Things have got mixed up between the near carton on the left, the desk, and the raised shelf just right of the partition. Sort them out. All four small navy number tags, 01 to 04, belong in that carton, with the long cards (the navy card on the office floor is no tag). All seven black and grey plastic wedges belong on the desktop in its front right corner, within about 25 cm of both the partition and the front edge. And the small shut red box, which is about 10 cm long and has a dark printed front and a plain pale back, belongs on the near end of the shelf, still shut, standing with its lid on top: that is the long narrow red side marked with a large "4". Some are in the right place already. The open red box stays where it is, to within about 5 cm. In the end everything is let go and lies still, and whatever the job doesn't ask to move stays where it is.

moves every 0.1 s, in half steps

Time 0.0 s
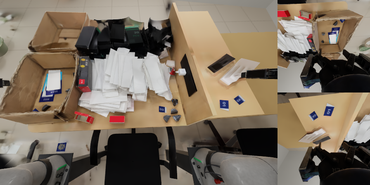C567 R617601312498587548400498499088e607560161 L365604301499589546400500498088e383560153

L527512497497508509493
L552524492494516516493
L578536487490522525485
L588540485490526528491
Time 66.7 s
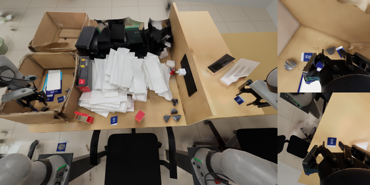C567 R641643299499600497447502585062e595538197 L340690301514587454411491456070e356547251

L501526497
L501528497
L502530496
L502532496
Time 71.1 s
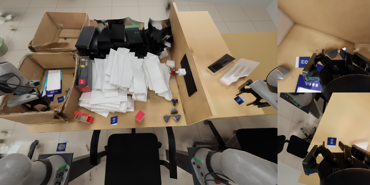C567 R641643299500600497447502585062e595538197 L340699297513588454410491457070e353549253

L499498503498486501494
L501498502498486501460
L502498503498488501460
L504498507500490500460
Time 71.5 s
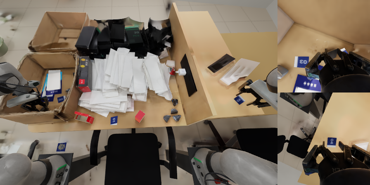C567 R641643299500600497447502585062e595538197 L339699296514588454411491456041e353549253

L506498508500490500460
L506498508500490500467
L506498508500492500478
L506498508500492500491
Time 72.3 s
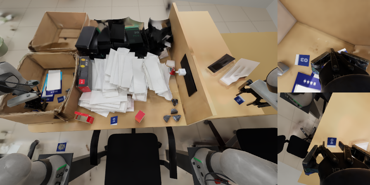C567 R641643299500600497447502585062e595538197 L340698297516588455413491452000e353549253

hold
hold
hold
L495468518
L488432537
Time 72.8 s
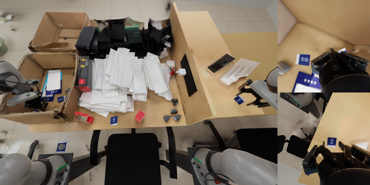C567 R641643299500600497447502585062e595538197 L340697298516587454413490451000e354549253

L482400553
L478382560
L478376560
L479378559503506498500
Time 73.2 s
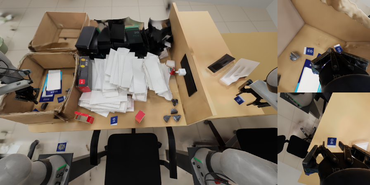C567 R641643299500600497447502585062e595538197 L337680307516587454414489450000e357546250

L486420540503506498500
L491460523502506496500
L497492507502506496500
L499508498501504494500
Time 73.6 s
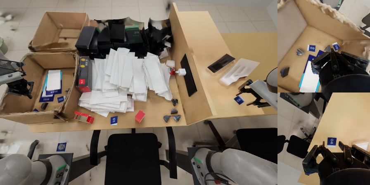C567 R641643299500600497447502585062e595538197 L336671311515588454414489450000e359544248

L499510498501504494500
L499510498501504494500
L498510497
L496510498
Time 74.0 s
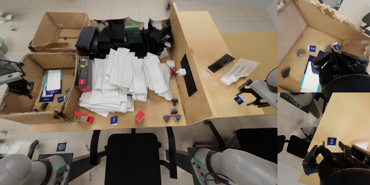C567 R641643299500600497447502585062e595538197 L336671311515588454413490452000e359544249

L497508499
L498506501
hold
L501500504
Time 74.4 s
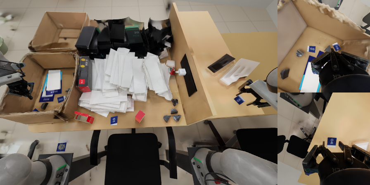C567 R641643299500600497447502585062e595538197 L336672311516587454413491452000e358545249

L501500504
L499500506
L498500504
hold
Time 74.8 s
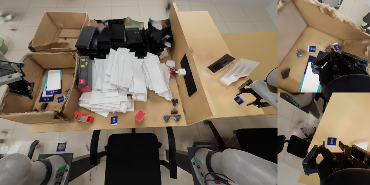C567 R641643299500600497447502585062e595538197 L336672311516587454413491452000e358545249

hold
hold
hold
L503506498504486509518
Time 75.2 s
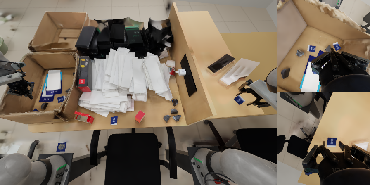C567 R641643299500600497447502585062e595538197 L336672311516588455413491452000e358545249

L508514497508474519518
L511522491509462525536
L514524481512456528524
L512520475513454527537
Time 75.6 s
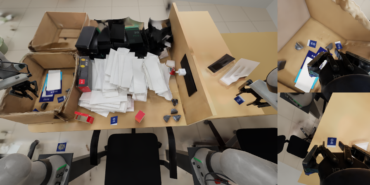C567 R641643299500600497447502585062e595538197 L336677313514591462424486437033e359544248

L509516470513452527526
L506514470515450526537
L505516471517450525528
L505516471515450523518
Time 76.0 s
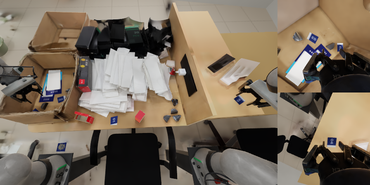C567 R641643299500600497447502585062e595538197 L336682312512596473443484419071e361542245

L506518470514450522506
L507508474510464515500
L508506476512466514500
L507504478510468512500
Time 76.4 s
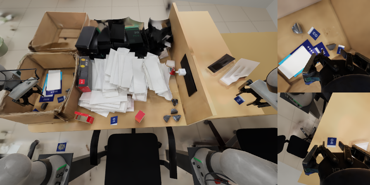C567 R641643299500600497447502585062e595538197 L336685311510598481461487409074e363541242

L506504479510468512500
L507506478510468512500
L508506480509468511500
L508506480511468509500
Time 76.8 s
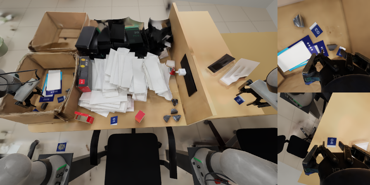C567 R641643299500600497447502585062e595538197 L336688311508599487475490404074e363540241

L508502480508474509500
L508496480504482507500
L510490482502490506500
L510486486501494504500
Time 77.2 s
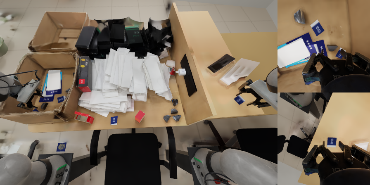C567 R641643299500600497447502585062e595538197 L336690310507599491485492401074e364540241

L508486487
L508486487
L509488489
L506490491
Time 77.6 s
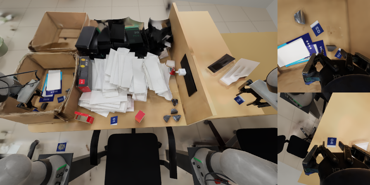C567 R641643299500600497447502585062e595538197 L337688308506599491486492401074e365539239

L504494495
hold
hold
L499506503
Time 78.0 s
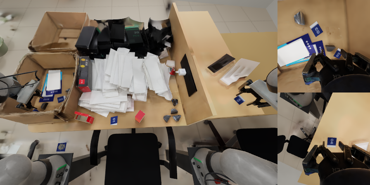C567 R641643299500600497447502585062e595538197 L337688308505600492486492401074e367538238

L499506503
L499506503
L499506503
L499506503
L499506503
L499506503
L499506503
L499504503
L499504503
L498502504
L498500504
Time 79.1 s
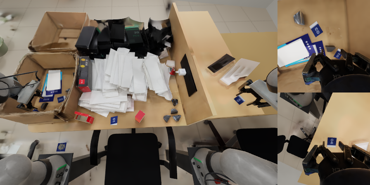C567 R641643299500600497447502585062e595538197 L338688308505600492486492401074e366539239

L498498504
L498498504
L498498504
L498498504
hold
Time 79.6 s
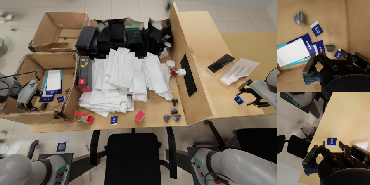C567 R641643299500600497447502585062e595538197 L337688308505600492486493401074e366539239

hold
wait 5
L502518496499504503500
L502532496498506504500
L502534496499508506500
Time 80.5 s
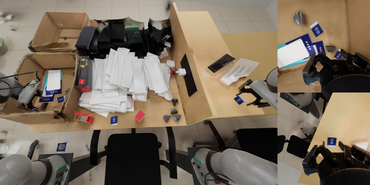C567 R641643299500600497447502585062e595538197 L338690308506599491486492401074e365539240

L501538497499508506500
L499536498501506504500
L497532499502504506500
L496528501502502506500
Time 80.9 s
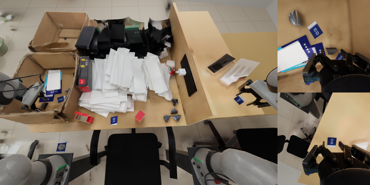C567 R641643299500600497447502585062e595538197 L339695307506599491484492402074e363541243

L494520499500502507500
L494518499500502507500
L496518501500502507500
L494520502502502506500
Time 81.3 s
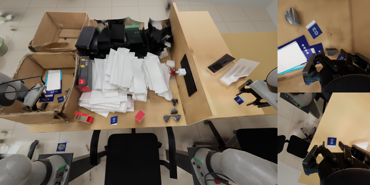C567 R641643299500600497447502585062e595538197 L338697307506599490483491402074e361542245

L497518502502500506500
L495514503502500506500
L497508502500502507500
L495504503500502507460
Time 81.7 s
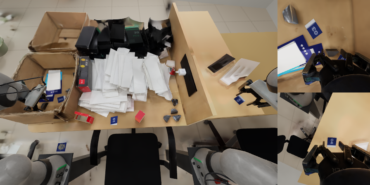C567 R641643299500600497447502585062e595538197 L338699307506599490484492402073e360543246

L496502505500502507460
L498502504502502506460
L499502503502502506460
L500502500502502503460
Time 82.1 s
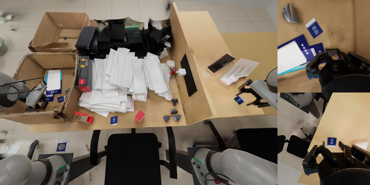C567 R641643299500600497447502585062e595538197 L338699307504599491483491402043e360543246

L501502497501500502460
L499502496501500502460
L501502494
L501502494
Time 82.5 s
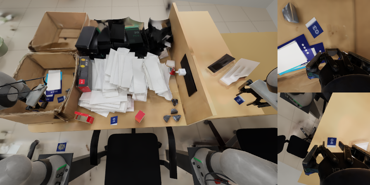C567 R641643299500600497447502585062e595538197 L338699308503600491483492402043e360543247

L503502493
L503502493
L503502493
L503502493
L503502493
L503502493
L503502493
L503502493
L503502493
L503502493
L500462500
L497422507
L497382509
L498350511
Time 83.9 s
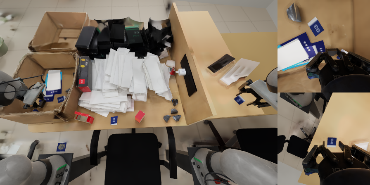C567 R641643299500600497447502585062e595538197 L336693309502600491484491402043e363541243

L504332509
L509330506
L513374498501504494490
L517422496500504493490
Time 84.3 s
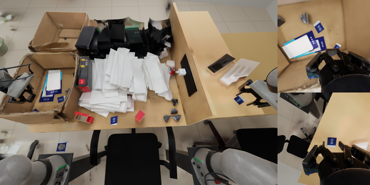C567 R641643299500600497447502585062e595538197 L334673311499600491485491401043e372536231

L520462494500504493490
L521484496499504491490
L521490496501502490490
L521490496501502490490
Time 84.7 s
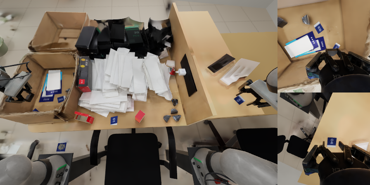C567 R641643299500600497447502585062e595538197 L335671311501600492485492402043e374535229

L514490496500502493490
L507488496
L501488497
L497488499
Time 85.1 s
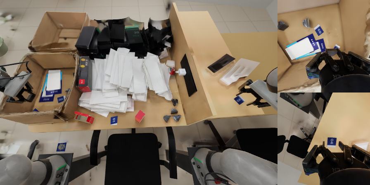C567 R641643299500600497447502585062e595538197 L337670311503600491484492402043e374535229

L497490499
L497496499
L500500500
hold
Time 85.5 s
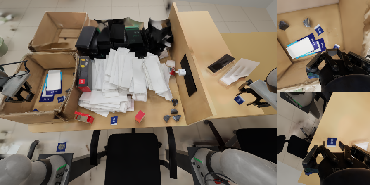C567 R641643299500600497447502585062e595538198 L337669310503600492484492402043e375535228

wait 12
R502506503
R503510508
R504514509
R504520514
R505522516
R505526516
R504528514
R503528512
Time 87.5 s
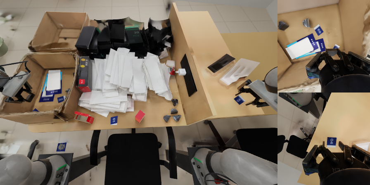C567 R641645300500600497447502585062e596537199 L337669310503600491484492402043e375535228

R502528511
R504528509
R504528509
R504528509
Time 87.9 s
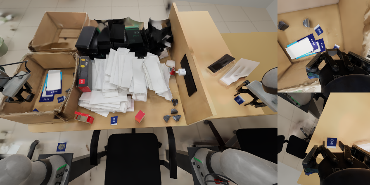C567 R641647300499600497447502585062e597537200 L337669310503600491484492402043e375535228

R503526508
R503526508
R503528508
R503532508
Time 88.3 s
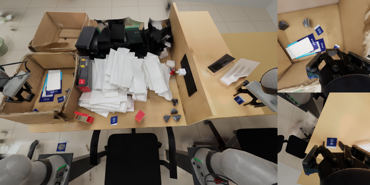C567 R642647301500600497447502585062e597537200 L337669311503600492484492402043e375535228

R502536506
R501540504
R500500500500500500500
hold
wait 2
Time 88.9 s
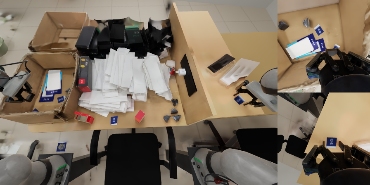C567 R642647301500600498447502585062e597537201 L337669311503600492484492402043e375535228

R500500500500500500460
R500500500500500500460
R500500500500500500460
R498502494500500500460
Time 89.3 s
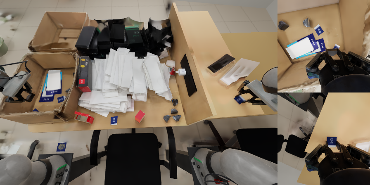C567 R642646302500600498447502585040e597537200 L337669311503600492484492402043e375535228

R500500500
hold
hold
R500500500500500500514
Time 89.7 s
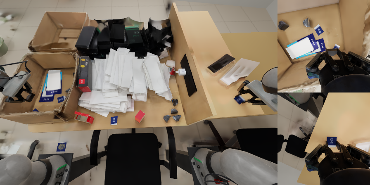C567 R642646301500600498447502585040e597537200 L337669311503600492484492402043e375535228

R500500500500500500460
R500500500500500500460
R500500500500500500460
R499504498500500500470
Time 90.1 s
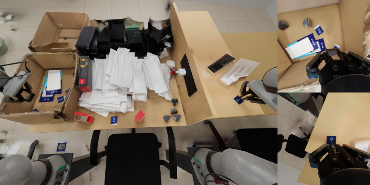C567 R642645302500600499447501585008e597537200 L337669311503600492484492402043e375535228

R498504497500500500488
R499504498
R499504498
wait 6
R499458498
R499412498
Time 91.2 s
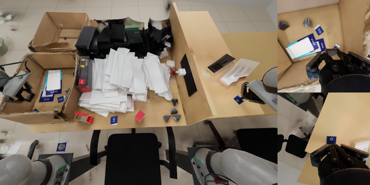C567 R642645301500600498447502585000e596537200 L337669311503600492484492402043e375535228

R499414498
R502424503
R499450503
R498472501
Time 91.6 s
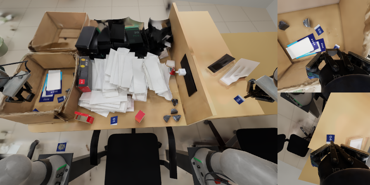C567 R642637301500600499447502585000e595538197 L337669311503600492484492402043e375535228

R499480503
R499480503
R499480503
R499484503
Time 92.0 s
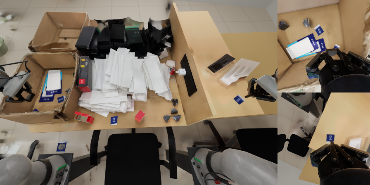C567 R642636301500600498447502585000e595538196 L337669311503600492484492402043e375535228

R499490503
R498496501
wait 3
L525484498499506498490
L549468499501512497490
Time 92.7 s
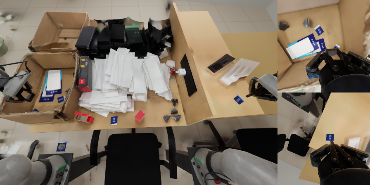C567 R642635302501600499447501585000e595538196 L338669311503600492483492402043e375535228

L550466496501512497490
L567452492502516496490
L575440486502518496490
L583432481502520496490
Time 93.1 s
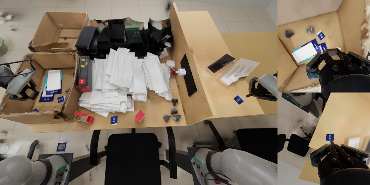C567 R642635302500600499447501585000e595538196 L346665313504600491477492403043e379534225

L588430478503522498490
L591432474505524497490
L588438470505524497490
L591444467505524497490
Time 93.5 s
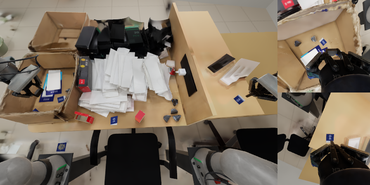C567 R642635302500600499447501585000e595538196 L359656314504600492467494406043e385534218

L589448465503524498490
L588452466503524498490
L591456467503524498490
L592460468505524497490
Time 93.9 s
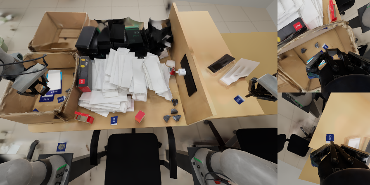C567 R642635302500600498447501585000e595538196 L373650313504600493458495409043e389534210

L589464468505524497490
L591470467503524498490e522510435
L591476467503526498490e516510441
L590480469503524498490
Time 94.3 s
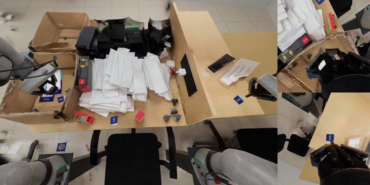C567 R642635302500600498447501585000e595538196 L387646312504600494447497415043e391535205

L591484471503524498490
L591486471503522498490
L589488472503522498490
L591490474502522499490
